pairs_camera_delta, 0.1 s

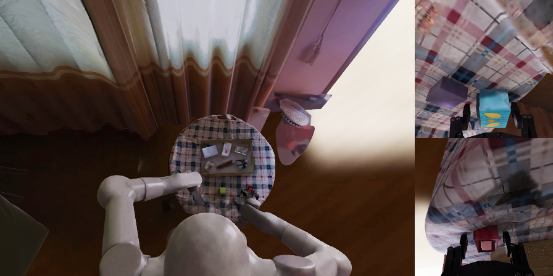R 224 291 1335, 14 -6 99, -95 -29 12, 54. L -142 216 1357, -25 11 96, -78 56 -27, 62. Camera 1353, 2 -42 -91

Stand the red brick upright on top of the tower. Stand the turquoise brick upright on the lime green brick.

R: position x=-1 y=+1 z=+1 rotation rx=+0.0 ry=-0.2 rz=-0.4 grip=-37 | L: position x=-1 y=+3 z=+1 rotation rx=+0.0 ry=+0.1 rz=+0.4 grip=-32
